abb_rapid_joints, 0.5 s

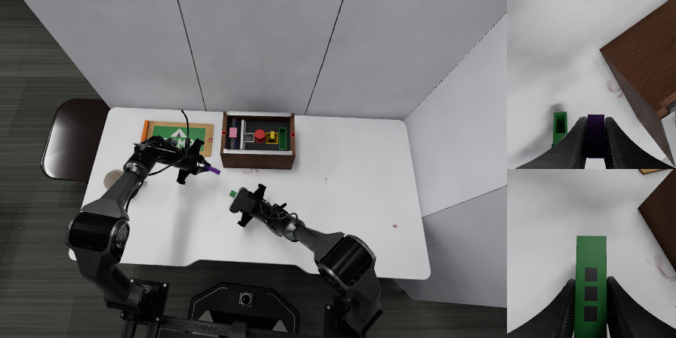R joints 48 117 -56 -8 -10 -16, 321 41 60, 47 53 -71, 87 -42 26, 20. L joints -6 108 -76 -36 53 -46, 398 162 138, 18 -49 -85, 83 -39 39, 12. Camera 52 -18 996, 37 3 -93, 7 -100 0
T_ROB_R: MoveAbsJ [47.7,116.5,-55.6,-7.8,-9.6,-15.9], vmax, fine, tool0;
T_ROB_R: g_MoveTo 20.0;
T_ROB_L: MoveAbsJ [-5.7,107.6,-75.9,-36.2,52.7,-46.3], vmax, fine, tool0;
T_ROB_L: g_MoveTo 11.6;

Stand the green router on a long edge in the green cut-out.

T_ROB_R: MoveAbsJ [47.0,113.4,-52.6,-8.9,-15.5,-15.4], vmax, fine, tool0;
T_ROB_R: g_MoveTo 0.0;
T_ROB_L: MoveAbsJ [-4.7,109.5,-77.3,-37.1,59.5,-44.5], vmax, fine, tool0;
T_ROB_L: g_MoveTo 0.0;
